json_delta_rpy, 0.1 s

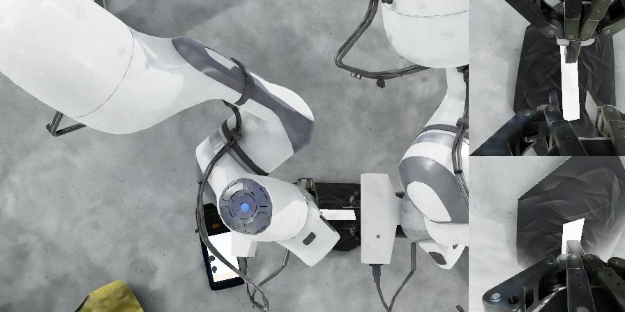R 568 182 50, 10 40 -91, -97 25 0, 0. L 584 239 58, -11 -42 -90, -97 25 0, 34. Camera 561 26 924, -16 4 -99, 23 97 0

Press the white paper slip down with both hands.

{"left": {"position": {"x": 0.2, "y": 0.4, "z": 0.1}}}
